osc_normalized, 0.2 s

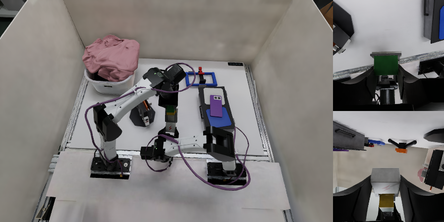R 169 -1 123, 76 -17 -63, 12 98 -13, 50. L 247 7 238, 29 -21 -93, -9 -98 19, 38. Camera -200 26 988, 49 0 -87, 4 -100 2

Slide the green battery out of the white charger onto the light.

[-0.004, -0.005, -0.005, 0.000, 0.000, 0.000, 0.23, 0.004, 0.001, 0.000, 0.000, 0.000, 0.000, 0.50]
